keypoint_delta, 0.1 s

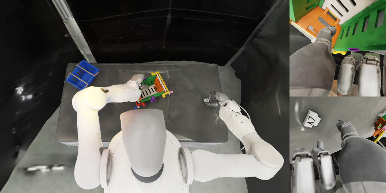R 441 1135 357, -35 93 12, -59 -12 -80, 52, tips -54 -63 200, -51 -126 201, -25 -77 96, -5 -80 91, 13 -87 82. L 3 1120 479, 40 91 10, -32 4 95, 58, tips -52 63 198, -51 132 199, -25 77 98, -4 79 93, 14 85 83. Camera 1210, 0 95 32, 100 0 0

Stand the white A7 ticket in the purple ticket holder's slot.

R508517502520500508518510497t500499500i500500500 L500500500499500505501500496t500501500i500499500
